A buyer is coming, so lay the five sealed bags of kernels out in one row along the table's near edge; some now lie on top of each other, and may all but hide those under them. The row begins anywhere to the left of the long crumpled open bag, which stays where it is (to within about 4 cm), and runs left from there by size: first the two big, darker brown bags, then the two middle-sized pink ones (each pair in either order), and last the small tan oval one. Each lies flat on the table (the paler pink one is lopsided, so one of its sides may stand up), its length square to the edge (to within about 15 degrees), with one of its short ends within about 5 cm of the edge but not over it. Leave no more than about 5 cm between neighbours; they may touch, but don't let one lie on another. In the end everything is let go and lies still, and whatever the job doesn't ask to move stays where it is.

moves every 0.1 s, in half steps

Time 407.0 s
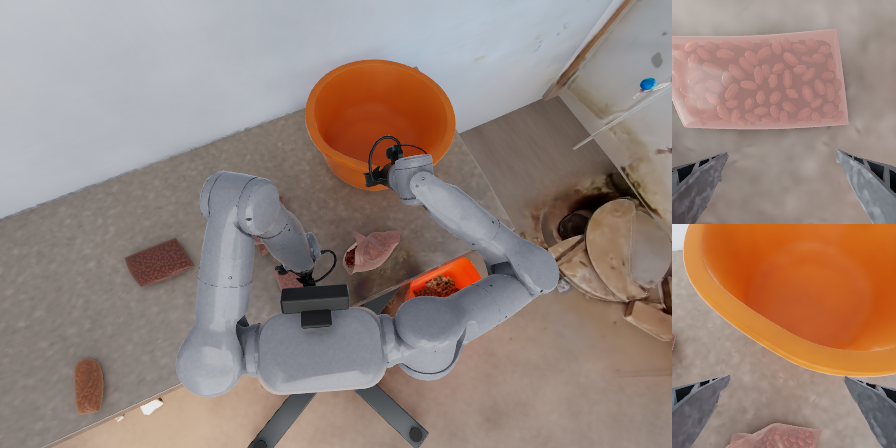C569 R528731373487585551597502522082e596701295 L470793318499600500466499594082e452652316

L513502498
L504500499
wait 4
L502528498
L501554496
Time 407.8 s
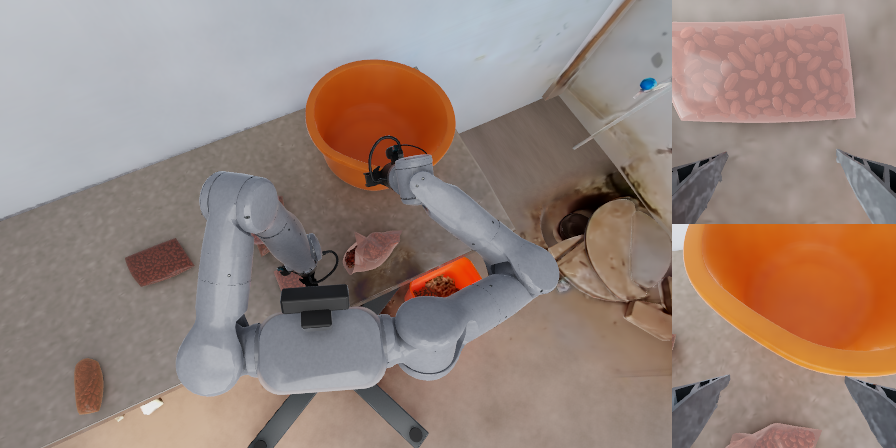C569 R528731373487585551597502522082e596701295 L472796318500600501466499594082e451655318

L493550495e485554524
L489532494e474538518
L475516493498492500500
L463508491498488500500
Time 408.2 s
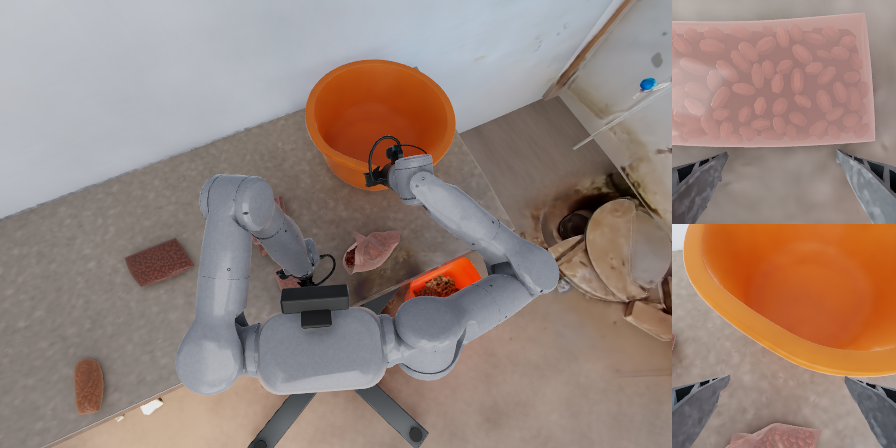C569 R528731373487585551597502522082e596701295 L469802317500600500464500593082e447662321

L442502483500484500500
L431500477500480500500
L419500467498486502500
L417500465
